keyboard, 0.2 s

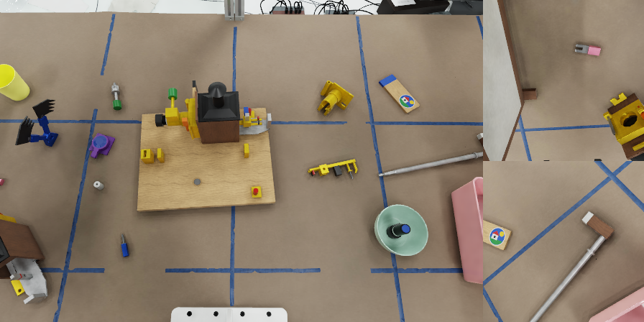R 592 607 243, -12 97 23, 77 24 -59, 76. L -691 564 198, -3 87 -49, 100 0 -6, 45. Camera 796, 1 94 35, 100 -1 0

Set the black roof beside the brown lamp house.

R> a45 f5 s7 e9 j4 x40 L> d39 f1 s23 k6 x1
